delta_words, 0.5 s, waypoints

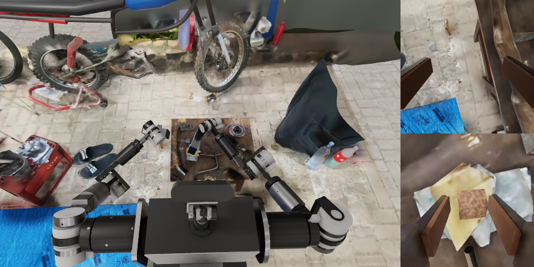R -38 1352 759, -23 97 8, 33 0 94, 36. L -228 1272 806, 7 93 37, 98 0 -18, 70. Camera 1388, 1 84 55, 100 -1 0

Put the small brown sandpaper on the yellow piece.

R right 7 up 17 away 1 tipaway 0 open 1 L right 0 close 1
